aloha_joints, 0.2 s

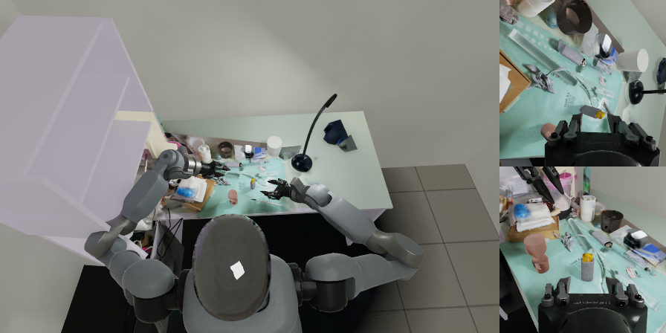R joints -40 33 -25 101 45 -19 -16, 495 -111 94, 49 65 -58, 80 -60 0, 58. L joints 26 -45 15 -92 -152 35 -56, 541 65 169, 25 -62 -74, 24 -70 67, 41. Camera -114 -34 1335, 50 -1 -86, -5 -100 -2
[0.456, -0.784, 0.255, -1.614, -2.647, 0.618, -0.978, 0.40, -0.696, 0.575, -0.442, 1.766, 0.779, -0.337, -0.288, 0.57]

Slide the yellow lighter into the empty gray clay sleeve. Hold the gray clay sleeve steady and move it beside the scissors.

done
